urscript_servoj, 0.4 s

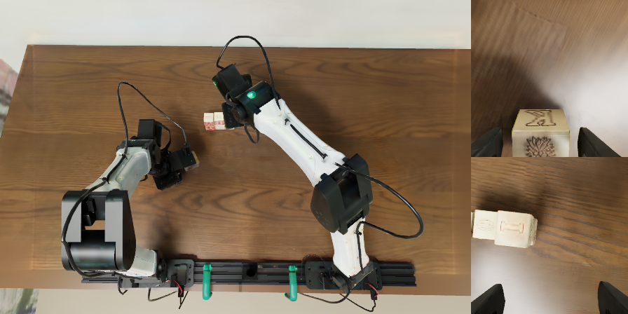R joints 37 122 111 -58 11 26, 418 22 142, 39 4 -92, 16 -99 2, 60. L joints 0 95 49 -41 12 65, 276 225 27, 7 -19 -98, -90 -43 2, 48. Camera 27 37 896, 33 1 -94, 1 -100 0
servoj([0.6496, 2.1322, 1.9310, -1.0094, 0.1993, 0.4471]) # right
rq_move(88) # right
servoj([0.0023, 1.6611, 0.8616, -0.7094, 0.2023, 1.1384]) # left
rq_move(120) # left

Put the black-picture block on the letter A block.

servoj([0.6029, 1.8322, 1.5119, -0.8602, 0.1348, 0.2959]) # right
rq_move(86) # right
rq_move(255) # left
